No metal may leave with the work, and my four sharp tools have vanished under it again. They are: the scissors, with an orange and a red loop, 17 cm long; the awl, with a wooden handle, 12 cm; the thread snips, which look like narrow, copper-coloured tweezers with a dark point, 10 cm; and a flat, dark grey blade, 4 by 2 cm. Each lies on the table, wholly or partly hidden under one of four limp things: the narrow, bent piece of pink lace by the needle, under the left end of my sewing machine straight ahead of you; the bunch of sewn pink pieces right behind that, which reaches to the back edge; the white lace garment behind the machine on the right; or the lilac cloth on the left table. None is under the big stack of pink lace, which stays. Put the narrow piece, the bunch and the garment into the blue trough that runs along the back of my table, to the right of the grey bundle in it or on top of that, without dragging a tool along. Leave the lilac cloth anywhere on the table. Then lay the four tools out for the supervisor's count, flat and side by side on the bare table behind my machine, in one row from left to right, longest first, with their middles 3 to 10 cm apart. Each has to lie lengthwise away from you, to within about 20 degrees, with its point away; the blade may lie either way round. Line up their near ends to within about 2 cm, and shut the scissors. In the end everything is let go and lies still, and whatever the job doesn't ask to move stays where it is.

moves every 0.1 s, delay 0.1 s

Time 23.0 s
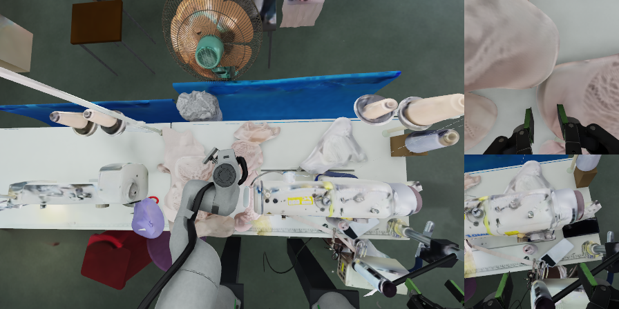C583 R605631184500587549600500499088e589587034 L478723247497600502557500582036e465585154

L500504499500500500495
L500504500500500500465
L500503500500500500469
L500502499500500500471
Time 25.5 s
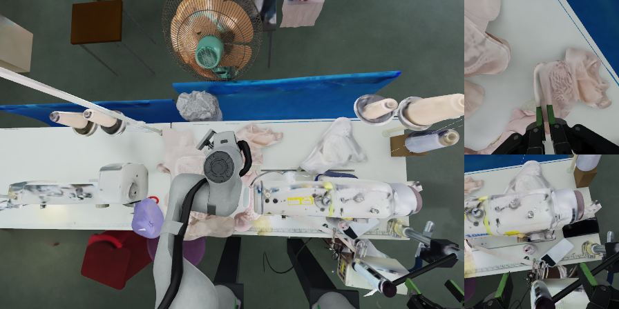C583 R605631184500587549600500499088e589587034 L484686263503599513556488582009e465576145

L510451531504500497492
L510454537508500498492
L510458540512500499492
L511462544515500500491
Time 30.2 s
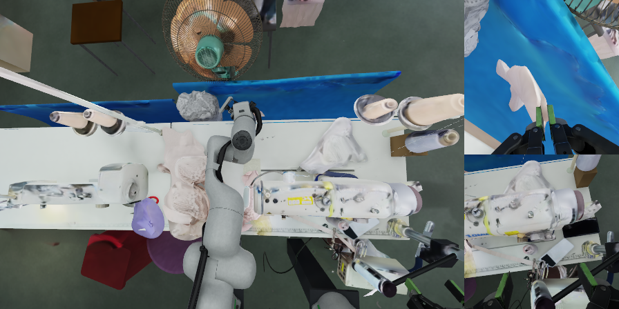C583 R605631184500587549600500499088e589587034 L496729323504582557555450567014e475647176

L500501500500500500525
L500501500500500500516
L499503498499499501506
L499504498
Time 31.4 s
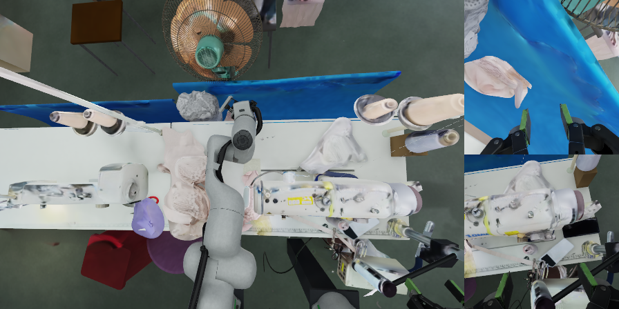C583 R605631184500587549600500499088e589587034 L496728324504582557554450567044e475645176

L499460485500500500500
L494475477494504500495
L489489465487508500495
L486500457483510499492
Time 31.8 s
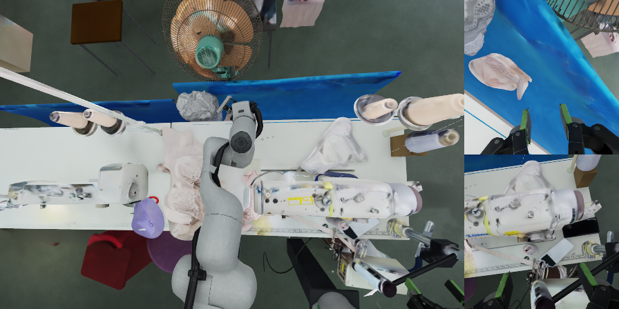C583 R605631184500587549600500499088e589587034 L495718316506585552557454568041e474625174

L489498456485510499500
L496498452485510500500
L498497452485510500500
L497498451485509500500
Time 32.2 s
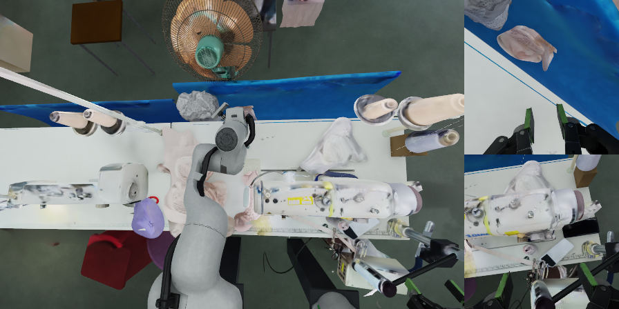C583 R605631184500587549600500499088e589587034 L492718297512595530567470568035e465611171

L497499447485509500500
L498499444485510500500
L499497444485510500500
L497498445485509500500
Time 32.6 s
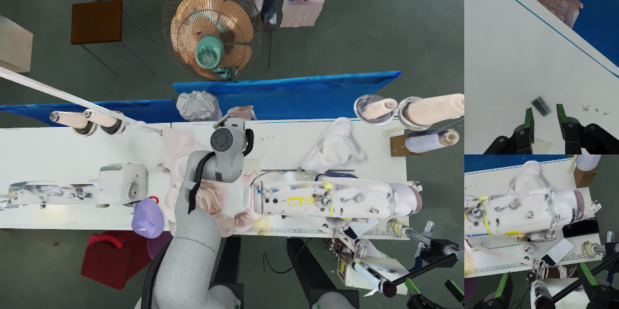C583 R605631184500587549600500499088e589587034 L491718275515599506576485563035e462601166

L498498445485509500500
L499498445485509500500
L498498445485509500500
L497498452487508500500
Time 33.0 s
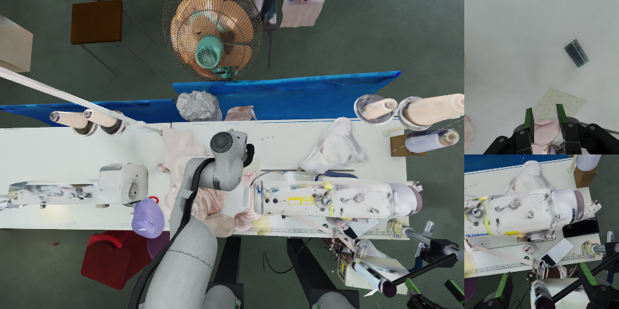C583 R605631184500587549600500499088e589587034 L491718252514597482584498554035e460594162

L498498460489507500500
L498498472493505501500
L499498480495503501500
L499498492
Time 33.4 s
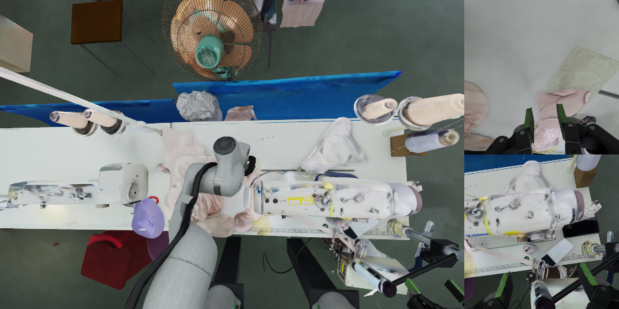C583 R605631184500587549600500499088e589587034 L491718237512593467589505546035e460591160

L498499498
hold
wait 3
L500502498499501500500
L501504496499502499500
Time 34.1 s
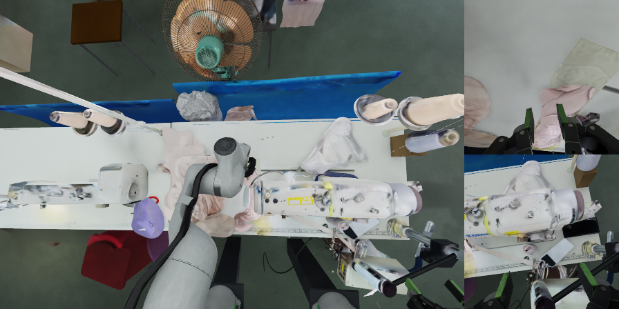C583 R605631184500587549600500499088e589587034 L491717235512593465589506545035e460591160

L501505496498502499500
L501505497498502499500
L501504496
L502504497499502499500
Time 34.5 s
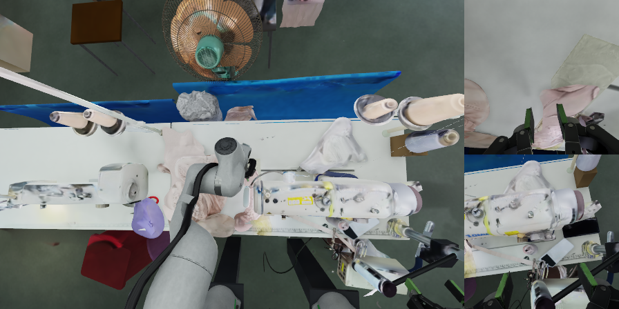C583 R605631184500587549600500499088e589587034 L491719234512592463591505542035e460592160

L502504497499502499500
L501506497498502500500
L500506498
L501505500
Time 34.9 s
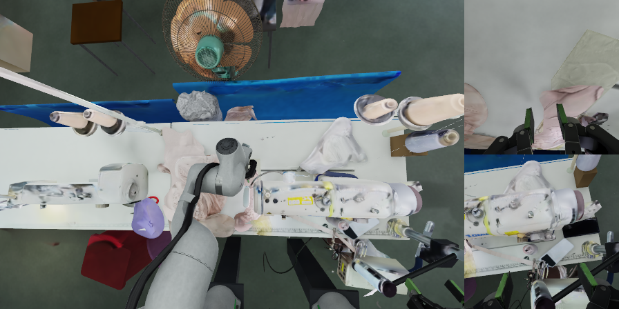C583 R605631184500587549600500499088e589587034 L492722232512591461592505540035e460593161

L500505500
L500506500
L500507500
L500506500
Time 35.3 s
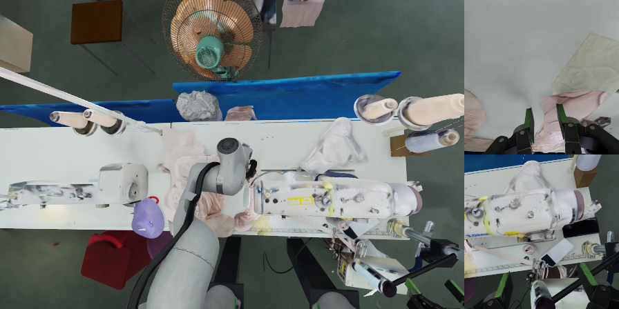C583 R605631184500587549600500499088e589587034 L492724232512591460592506539035e460595162

L500505500
L500505500
L500500500
L500500500
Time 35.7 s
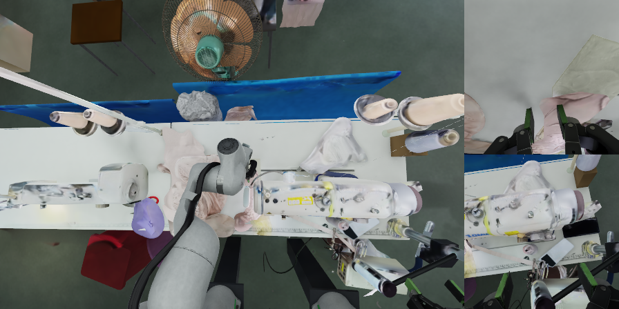C583 R605631184500587549600500499088e589587034 L492725232512591460592506539035e460595163

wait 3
L500502500500500500495
L500503500500500500495
L500503500500500500465
L500502500500500500470
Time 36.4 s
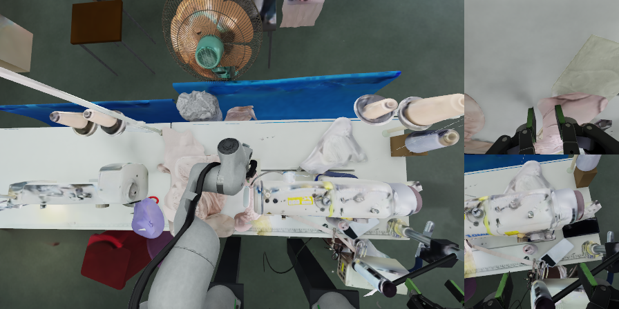C583 R605631184500587549600500499088e589587034 L492725232511591460592506539029e460595163

L500501500500500500472
L500502500500500500482
L500503500500500500489
L500501500500500500489
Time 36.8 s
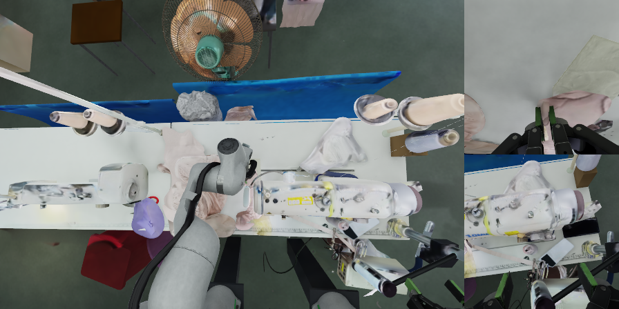C583 R605631184500587549600500499088e589587034 L492725232511591460592506539011e460595163

L500501500500500500489
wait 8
L493482511501502498490
L485462522501505496490
L479446528500506495490
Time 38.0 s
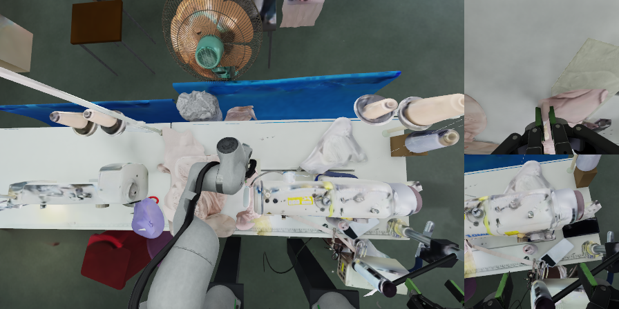C583 R605631184500587549600500499088e589587034 L490722235512591461593504537011e460595162

L481445525500506495490
L488451522500506495490
L489450521501506496490
L492444518504504498490
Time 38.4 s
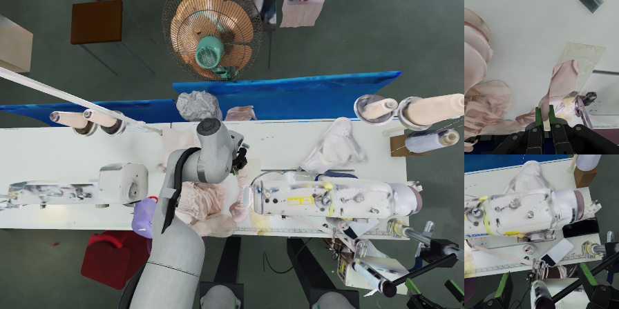C583 R605631184500587549600500499088e589587034 L482701245514591461596497529011e457593160

L495443515508502500490
L499443508510502501490
L500443507510502500490
L500446510511502500490
